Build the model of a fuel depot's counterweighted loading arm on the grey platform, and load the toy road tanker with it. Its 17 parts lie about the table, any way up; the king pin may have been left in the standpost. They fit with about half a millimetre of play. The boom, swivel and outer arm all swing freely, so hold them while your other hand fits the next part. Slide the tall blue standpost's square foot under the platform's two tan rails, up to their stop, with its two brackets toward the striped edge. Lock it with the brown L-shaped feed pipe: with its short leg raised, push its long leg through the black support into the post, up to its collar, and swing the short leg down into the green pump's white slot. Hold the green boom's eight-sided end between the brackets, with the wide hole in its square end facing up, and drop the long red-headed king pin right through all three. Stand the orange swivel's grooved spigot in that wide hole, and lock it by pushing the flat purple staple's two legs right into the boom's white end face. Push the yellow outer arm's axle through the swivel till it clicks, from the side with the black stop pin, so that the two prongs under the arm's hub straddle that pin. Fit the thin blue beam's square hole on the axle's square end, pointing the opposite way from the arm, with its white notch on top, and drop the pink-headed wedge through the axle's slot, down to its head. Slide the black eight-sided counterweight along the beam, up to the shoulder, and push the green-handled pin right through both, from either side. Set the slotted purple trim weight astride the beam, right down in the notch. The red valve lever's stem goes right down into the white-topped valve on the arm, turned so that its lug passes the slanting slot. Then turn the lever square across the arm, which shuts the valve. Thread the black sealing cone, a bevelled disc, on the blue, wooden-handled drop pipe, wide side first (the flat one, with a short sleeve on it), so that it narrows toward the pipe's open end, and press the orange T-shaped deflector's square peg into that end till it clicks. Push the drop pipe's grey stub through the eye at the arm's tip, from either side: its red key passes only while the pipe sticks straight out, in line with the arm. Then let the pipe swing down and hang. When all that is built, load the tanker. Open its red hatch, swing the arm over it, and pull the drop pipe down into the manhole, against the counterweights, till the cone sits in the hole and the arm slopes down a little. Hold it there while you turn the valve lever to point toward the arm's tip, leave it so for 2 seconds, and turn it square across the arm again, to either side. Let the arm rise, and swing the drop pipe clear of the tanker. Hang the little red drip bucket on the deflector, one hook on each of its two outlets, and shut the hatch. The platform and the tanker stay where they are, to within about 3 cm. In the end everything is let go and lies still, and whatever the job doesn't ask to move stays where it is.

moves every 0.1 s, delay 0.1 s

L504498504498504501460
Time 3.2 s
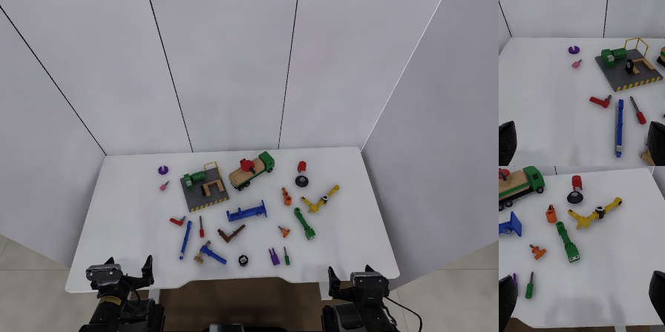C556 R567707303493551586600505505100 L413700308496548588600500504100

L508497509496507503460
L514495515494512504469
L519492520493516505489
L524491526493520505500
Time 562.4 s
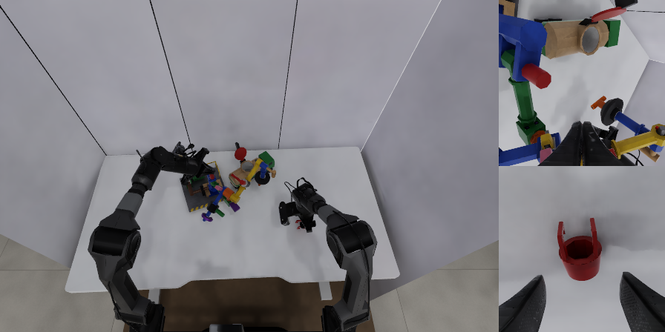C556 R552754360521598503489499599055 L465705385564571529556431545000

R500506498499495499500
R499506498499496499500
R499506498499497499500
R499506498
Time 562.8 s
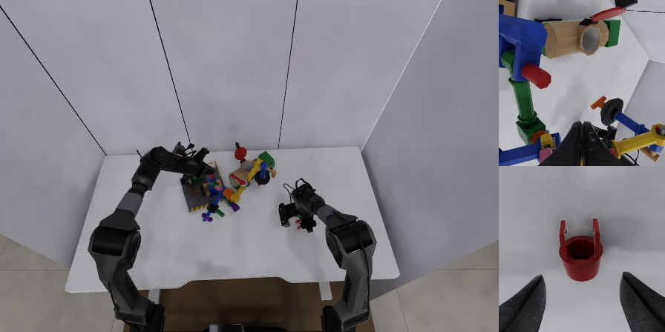C556 R552755360522598503487500599055 L465705385564571529556431545000

R500505498
R500503499
hold
hold
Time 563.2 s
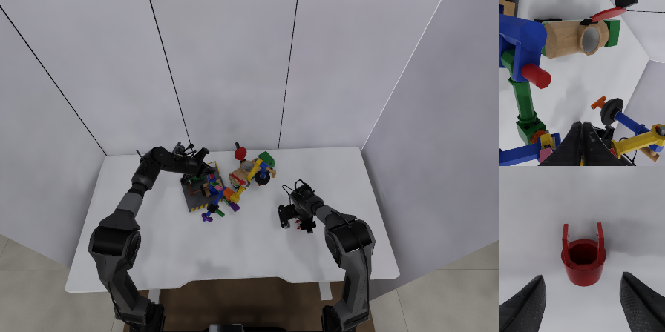C556 R552756360522597503485501599055 L465705385564571529556431545000

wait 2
R502507501500500500495
R503512502500500500495
R504515502
R504513502
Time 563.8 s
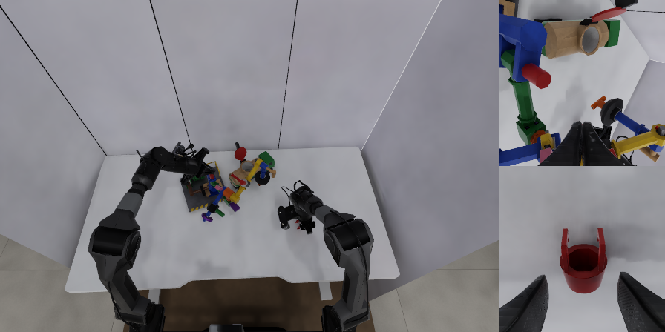C556 R551759360522597503484501599051 L465705385564571529556431545000

R504511502
R504509502
R504507502
R504507501
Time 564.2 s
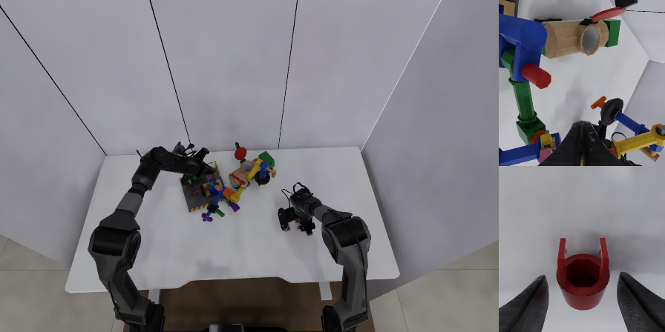C556 R552762360522597503483501598051 L465705385564571529556431545000

R505507501
R504507501
R504504501
R503501501
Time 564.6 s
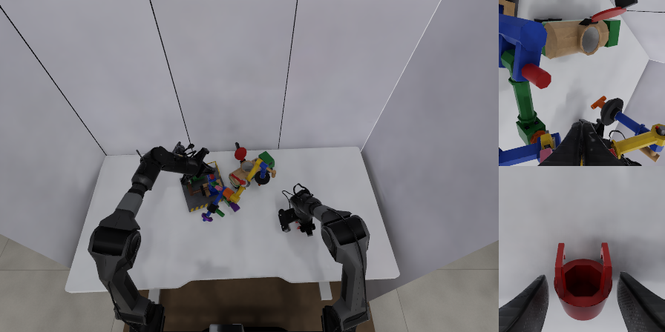C556 R553764360522597503482501598051 L465705385564571529556431545000

R503500501501502500482
R503500501501502500482
R503500501501502500490
R502499500
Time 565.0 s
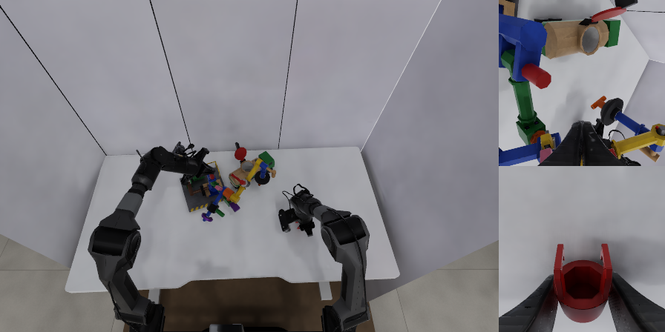C556 R553765360523597503483501599037 L465705385564571529556431545000

hold
hold
R501500500500500500463
hold
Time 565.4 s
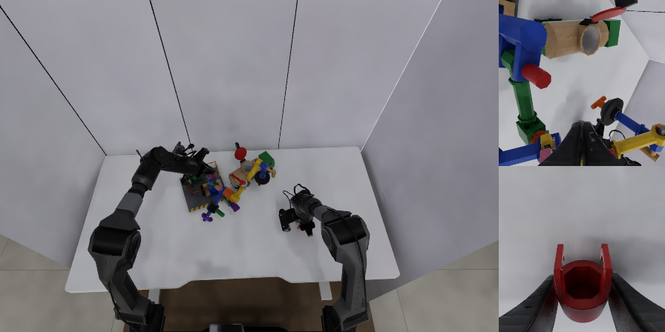C556 R553765360522597503484500599036 L465705385564571529556431545000

hold
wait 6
R499490501502501501490
R497481501504501501490
R493479505510501503490
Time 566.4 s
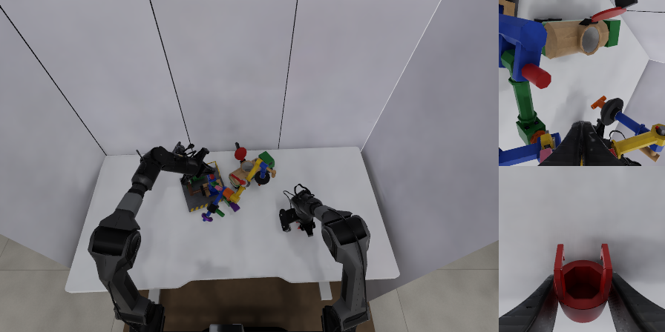C556 R553764360522597504484500599036 L465705385564571529556431545000

R488480509515502505490
R485485510518503508490
R480486514521503511490
R479486515521504514490
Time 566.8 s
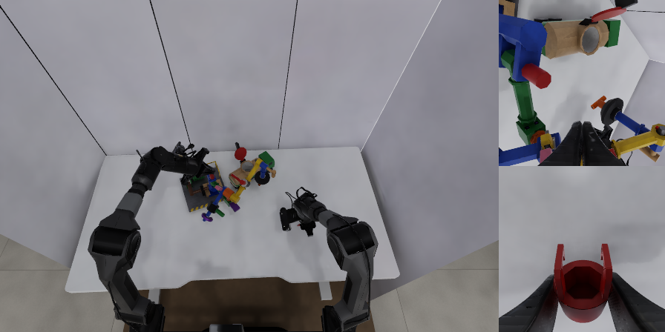C556 R552759362518597517488485598036 L465705385564571529556431545000

R478486515521505515490
R478485515519505517490
R478485515518505518490
R478485515517505519490
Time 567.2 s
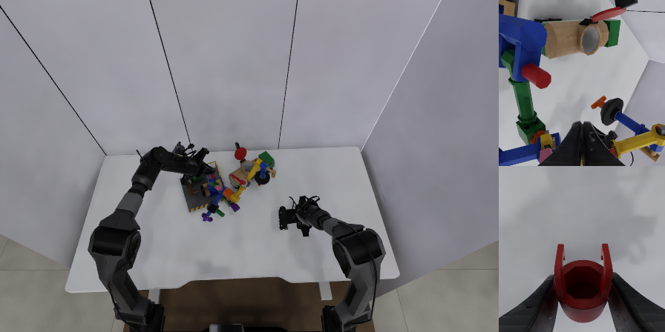C556 R547756365506593536497464593036 L465705385564571529556431545000

R478484515516505520490
R479483515514506522490
R479483515513506523490
R479483515512505523490
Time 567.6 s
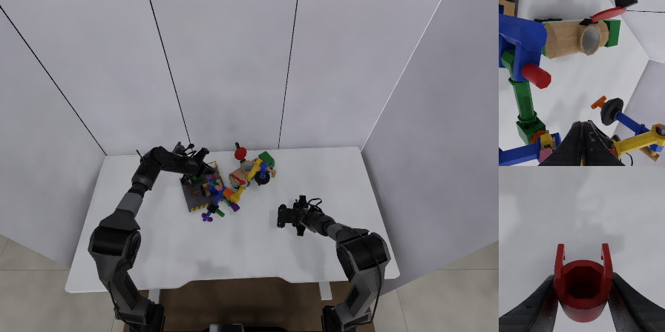C556 R542754368491586550511451587036 L465705385564571529556431545000

R479483514511506524490
R480483514510506524490
R480482514509506525490
R481482514507505526490
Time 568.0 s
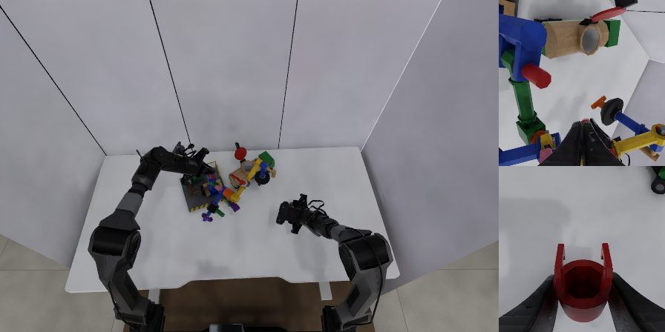C556 R536750372473575561531447579036 L465705385564571529556431545000

R480484513506504526490
R480487511504503525490
R481488510502502525490
R482487511501501525490
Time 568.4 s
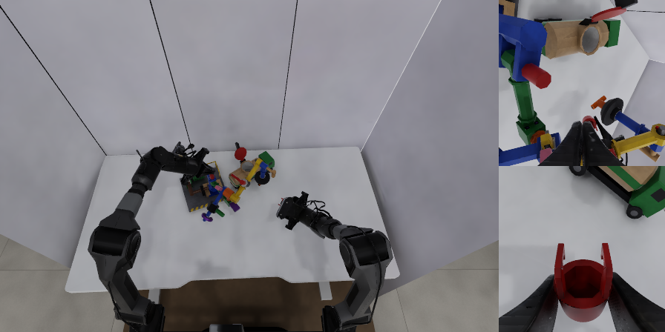C556 R531747375459563566546452575036 L465705385564571529556431545000

R482487510501500526490
R481486511500500526490
R481484511500499526490
R482484512499498525490
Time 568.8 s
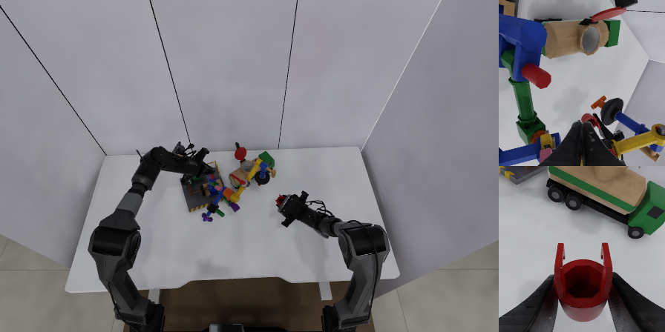C556 R526745377444550566560469574036 L465705385564571529556431545000

R483482513499497525490
R482482514499497525490
R480482515499496525490
R479484516500497518490
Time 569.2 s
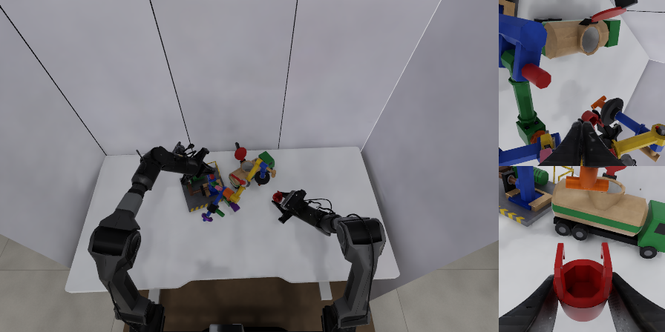C556 R521742380431536563564488576036 L465705385564571529556431545000

R481486516501498511490
R484489514501499506490
R485491512501499504490
R487492511501499503490
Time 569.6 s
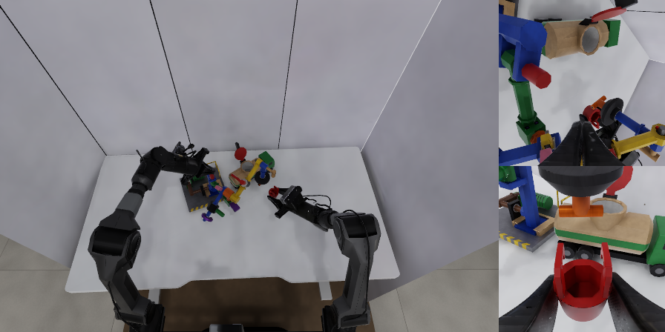C556 R518740383428530562564494577036 L465705385564571529556431545000

R488493511502499503490
R488494511
R488494510
R490494509
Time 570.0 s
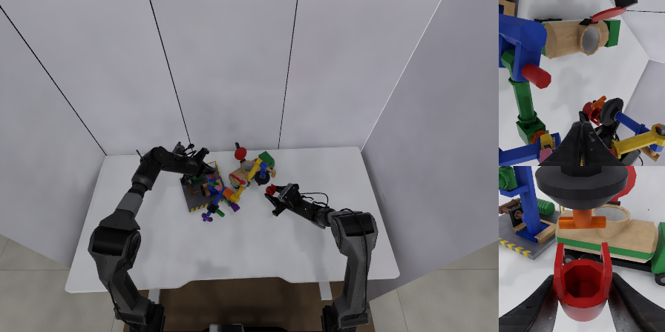C556 R515740385426529561562495578036 L465705385564571529556431545000

R493494508
R495495507
R496495507
R496495507
R496495507
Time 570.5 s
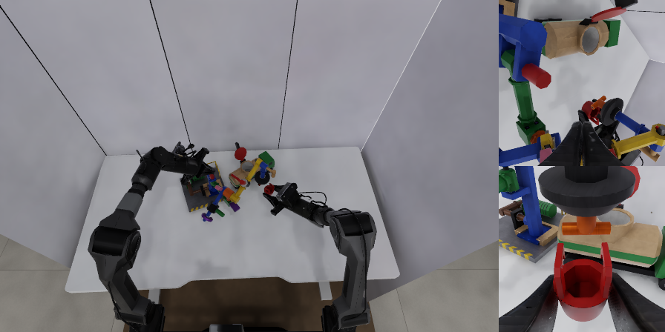C556 R514739386426528561562495578036 L465705385564571529556431545000

R497496505
R499498503
hold
hold
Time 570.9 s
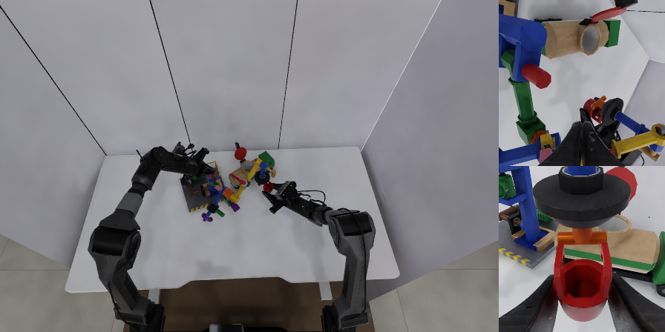C556 R513738387426527562563494578036 L465705385564571529556431545000

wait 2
R498499502
R495498504
R494498504
R494499504
R494499504
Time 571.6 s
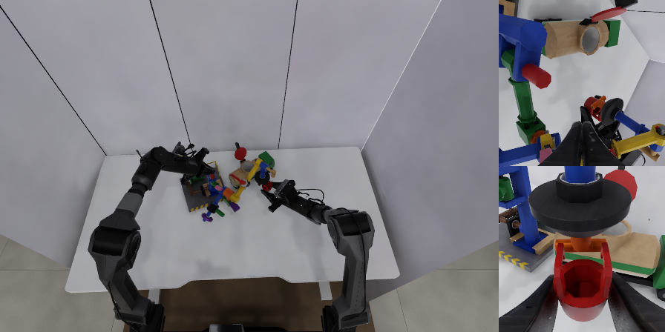C556 R512738388426527562563494578036 L465705385564571529556431545000

R494499504500499500490
R496499502
hold
hold
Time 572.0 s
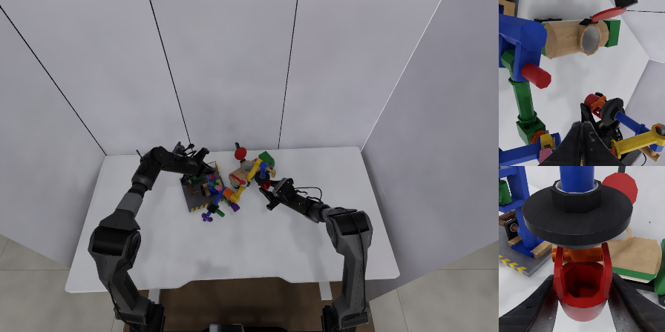C556 R511737390426527562563495578036 L465705385564571529556431545000

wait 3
R497500501
R495500502
R493499504
R493499504
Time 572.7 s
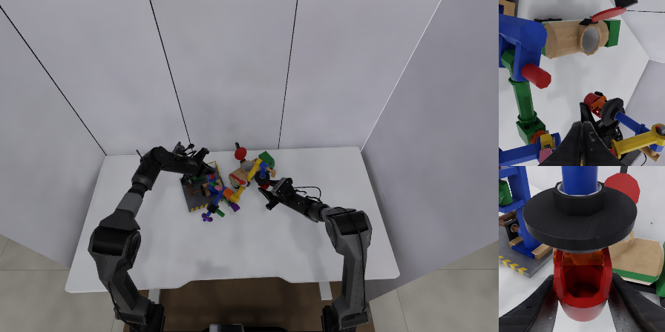C556 R510737390426527561562494578036 L465705385564571529556431545000

R493500505
R494501505
R496501504
R499500503
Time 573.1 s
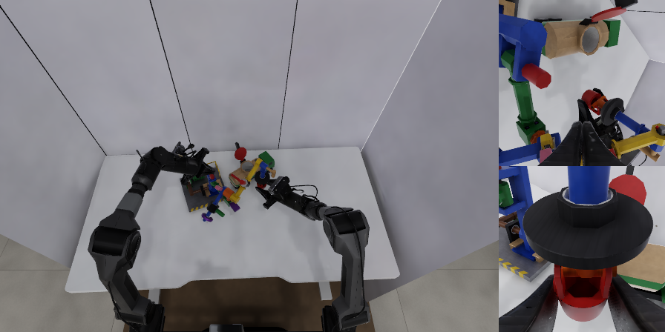C556 R507738391425528560561494579036 L465705385564571529556431545000

R501500503
R501499502
R501499502
R501499502
R501499502
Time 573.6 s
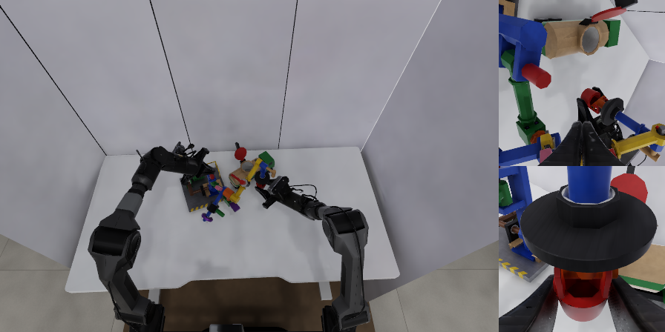C556 R507738392425528561562494578036 L465705385564571529556431545000

hold
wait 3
R500501500499501500490
R500502500
R500503500
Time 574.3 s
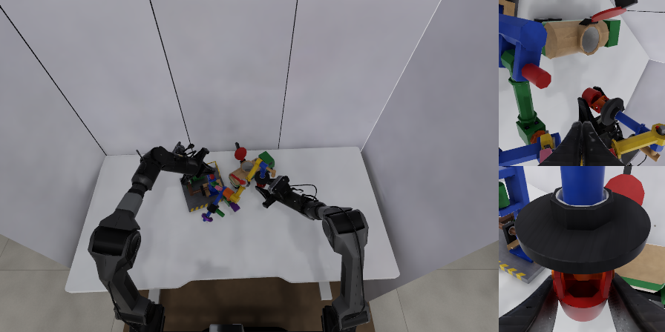C556 R507738392426528562563495578036 L465705385564571529556431545000

R500505500
R500504500
R499502499
hold
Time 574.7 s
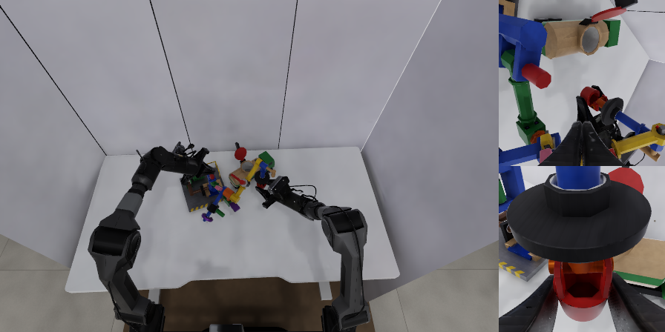C556 R507739392426528562563496577036 L465705385564571529556431545000

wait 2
R499499499501500501529
R499500499501500501529
R499499499501499501524
R500500499500499500505
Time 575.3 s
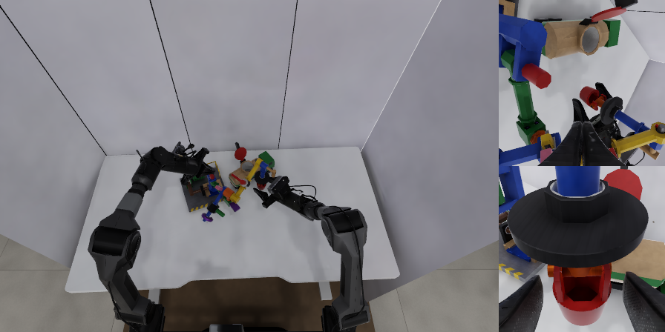C556 R507739393427527562564496577063 L465705385564571529556431545000

hold
hold
hold
hold
hold
